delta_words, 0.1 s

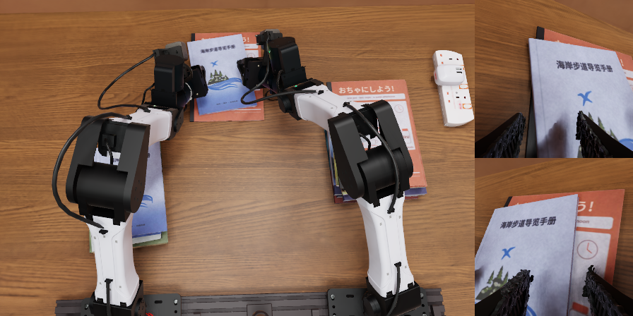R 29 864 539, -48 58 66, 87 37 32, 41. L -108 864 517, 22 57 79, 93 -37 2, 41. Camera 897, 0 95 32, 100 0 0

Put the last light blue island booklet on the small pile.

R right 2 down 9 near 6 tipnear 1 tipright 1 close 1 L left 1 down 8 near 7 tipnear 1 close 1
